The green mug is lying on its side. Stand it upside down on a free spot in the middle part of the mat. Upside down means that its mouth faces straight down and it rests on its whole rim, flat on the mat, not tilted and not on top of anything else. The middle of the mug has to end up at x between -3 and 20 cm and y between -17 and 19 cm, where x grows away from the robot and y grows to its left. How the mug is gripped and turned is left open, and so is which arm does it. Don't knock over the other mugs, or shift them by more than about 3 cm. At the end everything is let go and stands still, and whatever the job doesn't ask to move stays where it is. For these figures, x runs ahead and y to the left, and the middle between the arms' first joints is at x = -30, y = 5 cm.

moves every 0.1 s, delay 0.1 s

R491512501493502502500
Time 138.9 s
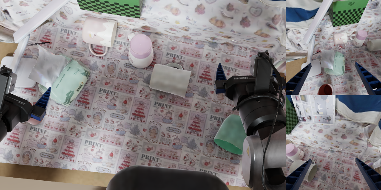C577 R561724324495558581600501506101e568718215 L430724313531556577593500463101e406706199

R482524503485504504500
R477525504483504505500e504495538
R480522504483503505500e559473542
R487521502482503503500
R497521499481503499500
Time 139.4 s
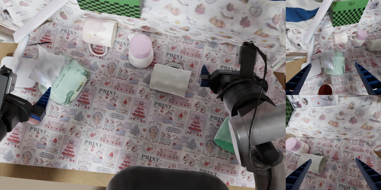C577 R551736324492577563599513496101e576713229 L430724313531556577593500463101e406706199

R500517498482503499500
R499515498483503500500
R502513496483504500500
R504512494482505501500
R507511492482505501500
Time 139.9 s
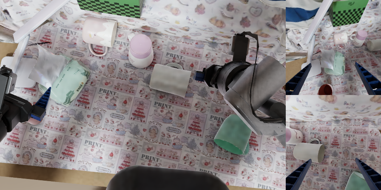C577 R550746321493594534598512485101e594692249 L430724313531556577593500463101e406706199

R508510491483505500500
R510509488483506500500
R512508487482506500500
R515507485482507499500e498473518
R516506484483507499500
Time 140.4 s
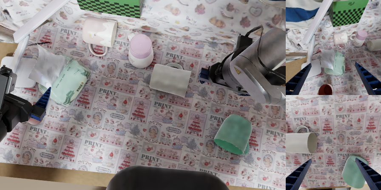C577 R554751314493600502596508472101e594680259 L430724313531556577593500463101e406706199

R518506482483507499500
R518507479482507499500
R519506479484507498500
R518504481487506498500
R514503484489504499500
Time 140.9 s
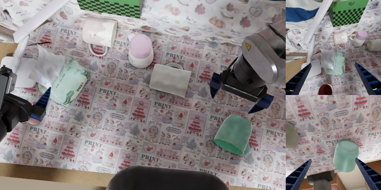C577 R561755303491596473591497460101e591671266 L430724313531556577593500463101e406706199

R512502488491504499500
R509502490494503499500
R507502491495502499500
R506501492496502500500
R505501495497502500500
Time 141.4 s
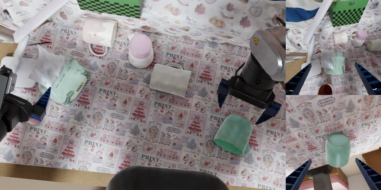C577 R566756297490592462589491455101e589668268 L430724313531556577593500463101e406706199

R504501495497501500500e496493504
R504501495497501499500e495492505
R506500496497501498500
R504500496497501500500
R501501497
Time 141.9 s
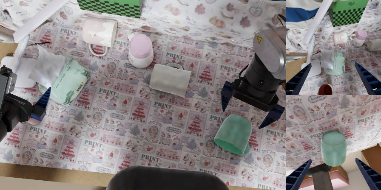C577 R568756294489590457588488453101e588666269 L430724313531556577593500463101e406706199

hold
Re499496502
Re499496502
hold
hold
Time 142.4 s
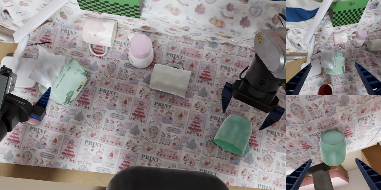C577 R568757293489589456587488453101e587666270 L430724313531556577593500463101e406706199

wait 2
R497512494498500498500
R494525488495500497500
R493531482494500497500
R495531481495500497500
R498527483497500498500e489511501
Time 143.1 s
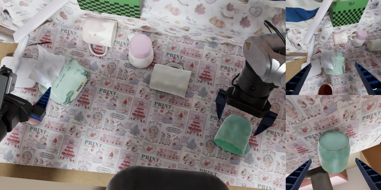C577 R566765289492587451587483454101e583671271 L430724313531556577593500463101e406706199

R498524485e494507501
R502518488
R499516490
R499510492499500500495
R499504496499500500495
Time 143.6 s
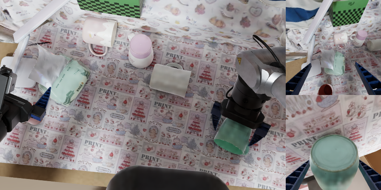C577 R565775284493586450587481454100e581675271 L430724313531556577593500463101e406706199

R500501499500500500492
R500500498500500500492
R500500499500500500492
R501500499500500500492
R500501499500500500492
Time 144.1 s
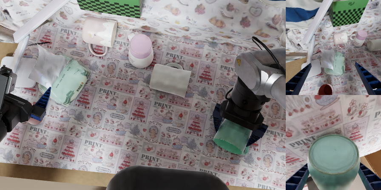C577 R565776283492586450587481454089e581676270 L430724313531556577593500463101e406706199

R500501499499500500495
R500501500499500500495
R500487499500500500506
R499474499
R501462502507500497500
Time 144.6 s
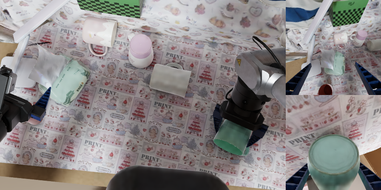C577 R565773283492586449587480454089e583673270 L430724313531556577593500463101e406706199

R500457502512500493500
R501471501509499496500e520461495
R500489501503498500500e504483500
R502499499
hold
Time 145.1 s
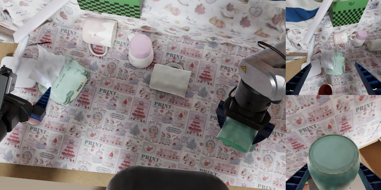C577 R565760283498591459586481452089e592658268 L430724313531556577593500463101e406706199

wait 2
R488499500501493503500
R476499500502486506500
R467499501504483508500
R466499502505483508500
R464499503506484508500
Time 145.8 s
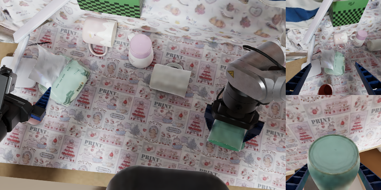C577 R556760283497592462594490468089e590658270 L430724313531556577593500463101e406706199

R462499504507485509500
R477499502504491506500
R477499503505492506500
R469500505507489507500
R474499503505491506500
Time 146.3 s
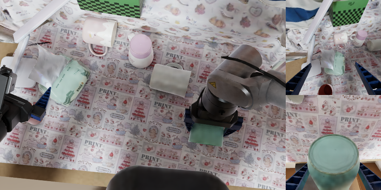C577 R542760285493595471599504488089e587658271 L430724313531556577593500463101e406706199

R475500503506492506500
R470501506509491508500
R475499503506493506500
R475499503507494506500
R468500506510492509500
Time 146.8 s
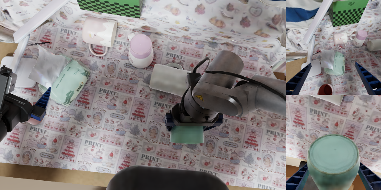C577 R529760287486597481599515503089e585658273 L430724313531556577593500463101e406706199

R476499502507493507500
R477500503507494506500
R470501506511493508500
R464501505513492510500
R466502503513492509500e501518496
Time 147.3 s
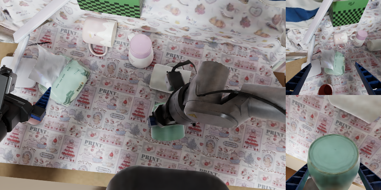C577 R514760291474596496594526520089e584660273 L430724313531556577593500463101e406706199

R468502503514492509500e505528492
R467501503514493510500
R469501503514494509500
R471502502514495509500
R473502502514495509500
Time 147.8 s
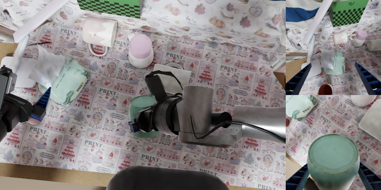C577 R499760296459590518586531541089e586674268 L430724313531556577593500463101e406706199

R476502502514495508500
R478501503515495508500
R480501503515495508500e501537471
R483502502515495507500e501538467
R485502502514497506500
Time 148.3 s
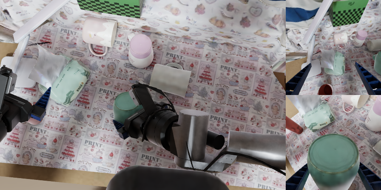C577 R488760299445575538577526559089e587690257 L430724313531556577593500463101e406706199

R492503500509498503500
R493502501509498503500
R493500504511497503500e497525469
R494502501510497503500e496526465
R496502502510499504500
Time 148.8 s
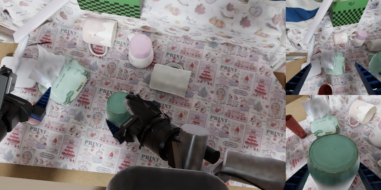C577 R483760301439562549571517568089e585702245 L430724313531556577593500463101e406706199

R497502503512498503500
R497502502510498503500
R499502503511499503500e485523453
R500502504515498503500
R502503501508500503500
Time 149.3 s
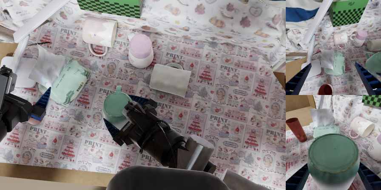C577 R480760303433546558566502575089e581712228 L430724313531556577593500463101e406706199

R504505500
hold
hold
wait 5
R500515500
R500530500
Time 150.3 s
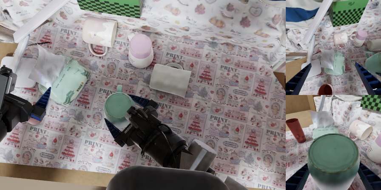C577 R481761303432542560566500575089e579714222 L430724313531556577593500463101e406706199

R501524499
R500518499
R499519500e488505494
R500520499e488505494
R501514500
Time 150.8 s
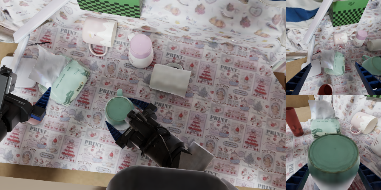C577 R481773303432543560566499575089e574716220 L430724313531556577593500463101e406706199

R500506500500500501514
R500502500500500501512
R499500500500500500509
hold
hold
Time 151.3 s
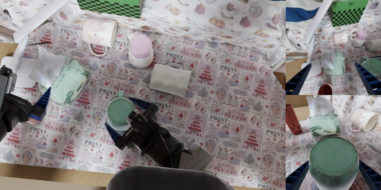C577 R481775303432542560566500575100e573717219 L430724313531556577593500463101e406706199

hold
R507496493
R514492487
R521480483
R521468482
R520459483
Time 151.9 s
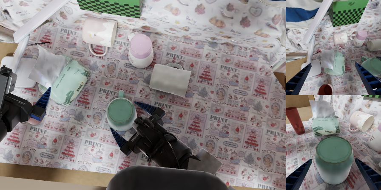C577 R486769298432542560566499575100e579715214 L430724313531556577593500463101e406706199

R520457482e521488470
R513474489e509493477
R505492496
R502502499
hold
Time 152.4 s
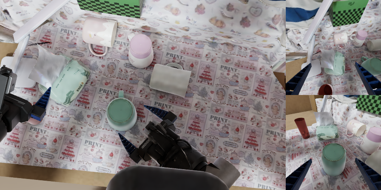C577 R492756293432542560566500575100e586711206 L430724313531556577593500463101e406706199

hold
hold
hold
hold
hold
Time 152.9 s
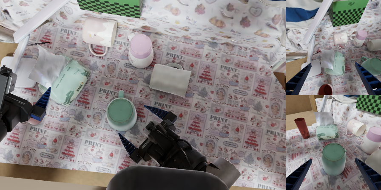C577 R492756293432542560566500575100e586711206 L430724313531556577593500463101e406706199

hold
hold
hold
hold
hold
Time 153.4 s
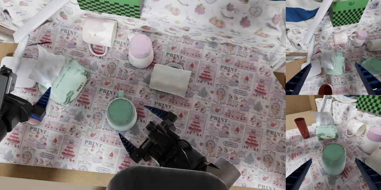C577 R492756293432542560566500575100e586711206 L430724313531556577593500463101e406706199

hold
hold
hold
hold
hold
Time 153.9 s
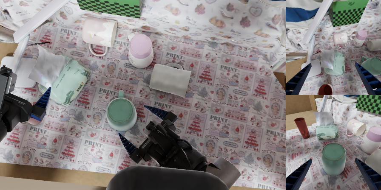C577 R492756293432542560566500575100e586711206 L430724313531556577593500463101e406706199

done
